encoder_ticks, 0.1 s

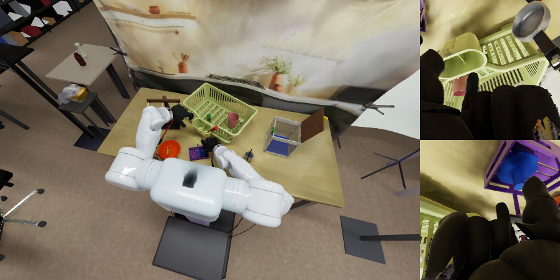R joints -74 -60 28 -102 -56 16 13, 361 67 70, -18 65 -74, -96 -26 0, 33, tips 9 -117 209, 8 -169 193, -4 -126 111, 10 -126 101, 20 -115 89. L joints 88 -73 -97 -122 61 -37 -60, 426 196 229, -10 -41 -91, 97 -25 1, 45, tips 0 129 201, 10 180 193, -1 135 104, 16 126 89, 28 121 85. Camera -138 -92 1042, 50 12 -86, 24 -97 0
1209,1361,2368,884,1406,2227,2191,33,9,-117,209,8,-169,193,-4,-126,111,10,-126,101,20,-115,89,3045,1221,939,657,2737,1632,1365,45,0,129,201,10,180,193,-1,135,104,16,126,89,28,121,85

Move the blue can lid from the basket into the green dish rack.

1199,1350,2360,905,1397,2232,2173,32,8,-116,209,7,-170,193,-4,-126,111,10,-126,101,20,-115,89,3045,1221,939,657,2737,1632,1365,44,0,128,201,10,181,193,-1,135,104,16,126,89,28,121,85
